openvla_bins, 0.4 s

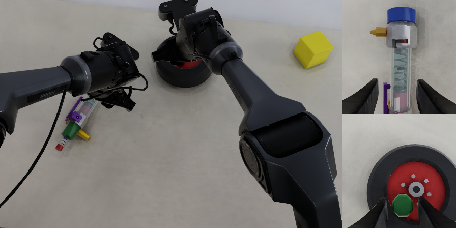R 25 -144 802, -18 1 98, 94 -31 17, 35. L -169 -52 766, -35 12 93, 79 56 22, 42. Camera 722, 0 -49 -87

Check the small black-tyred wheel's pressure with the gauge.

135 129 93 128 128 128 92 128 128 128 128 128 128 110
